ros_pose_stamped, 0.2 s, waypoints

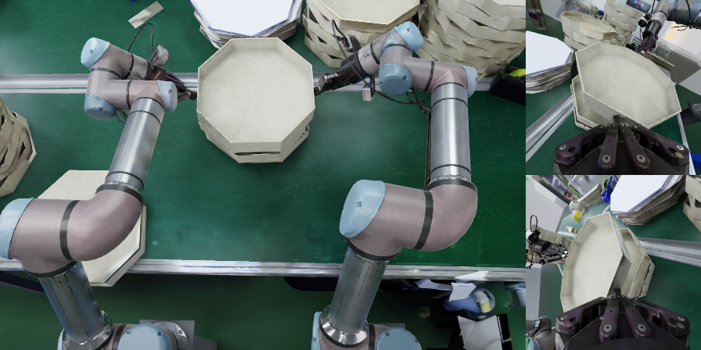R 715 -132 237, -5 69 -73, 38 -66 -65, 0. L 699 237 237, 5 -68 -73, -87 -39 30, 0. Camera 2 -7 1334, 38 3 -93, 2 -100 -2
right_pose: {position: {x: 0.7148, y: -0.1324, z: 0.2373}, orientation: {x: -0.909, y: -0.191, z: -0.051, w: 0.366}}
right_gripper: {position: 0.0000}
left_pose: {position: {x: 0.6985, y: 0.2370, z: 0.2367}, orientation: {x: 0.807, y: -0.464, z: 0.207, w: 0.302}}
left_gripper: {position: 0.0000}

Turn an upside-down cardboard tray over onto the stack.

right_pose: {position: {x: 0.7275, y: -0.1257, z: 0.2291}, orientation: {x: -0.908, y: -0.192, z: -0.050, w: 0.369}}
right_gripper: {position: 0.0003}
left_pose: {position: {x: 0.7118, y: 0.2377, z: 0.2288}, orientation: {x: 0.805, y: -0.465, z: 0.207, w: 0.304}}
left_gripper: {position: 0.0003}
